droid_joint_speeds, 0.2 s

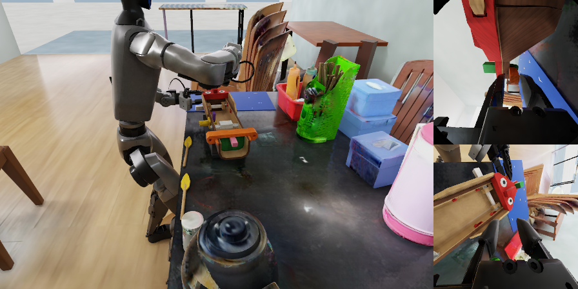R joints -66 -71 54 -17 5 -11 50, 270 -40 195, 15 67 -73, 52 57 63, 30. L joints 6 30 -36 0 62 20 33, 248 119 77, 98 -21 0, -1 -3 -100, 26. Camera -124 -886 519, 33 78 -54, 92 -39 0

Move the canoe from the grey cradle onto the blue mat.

[0.07, -0.48, -0.02, -0.15, 0.18, 0.09, 0.22, 0.14, 0.29, 0.08, 0.00, -0.15, 0.04, 0.01, 0.14, 0.68]
